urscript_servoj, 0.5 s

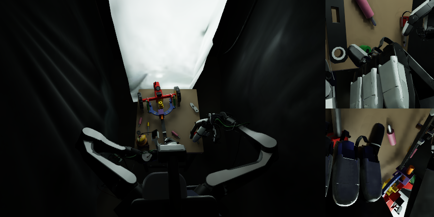R joints -32 -51 67 42 -39 -43, 308 -158 65, -32 94 -14, -51 -4 86, 65, tips 47 118 64, 48 28 72, 27 74 -2, 39 71 -18, 48 69 -36. L joints 44 -68 23 123 27 13, 275 9 44, 30 4 -95, 16 -99 0, 20, tips 33 -101 64, 36 -44 71, 25 -74 9, 40 -72 -4, 57 -69 -15. Camera -100 38 1163, 49 -1 -87, 1 -100 1
servoj([-0.5630, -0.8955, 1.1777, 0.7328, -0.6890, -0.7570]) # right
rq_move(80) # right
set_thumb([0.047, 0.118, 0.064]) # right
set_index([0.048, 0.028, 0.072]) # right
set_middle([0.027, 0.074, -0.002]) # right
set_ring([0.039, 0.071, -0.018]) # right
set_little([0.048, 0.069, -0.036]) # right
servoj([0.7762, -1.1809, 0.3958, 2.1530, 0.4778, 0.2197]) # left
rq_move(203) # left
set_thumb([0.033, -0.101, 0.064]) # left
set_index([0.036, -0.044, 0.071]) # left
set_middle([0.025, -0.074, 0.009]) # left
set_ring([0.040, -0.072, -0.004]) # left
set_little([0.057, -0.069, -0.015]) # left

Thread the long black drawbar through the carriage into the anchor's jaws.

rq_move(66) # right
set_thumb([0.047, 0.117, 0.064]) # right
set_index([0.048, 0.029, 0.072]) # right
servoj([0.8005, -1.1671, 0.3830, 2.1930, 0.4633, 0.1747]) # left
rq_move(255) # left
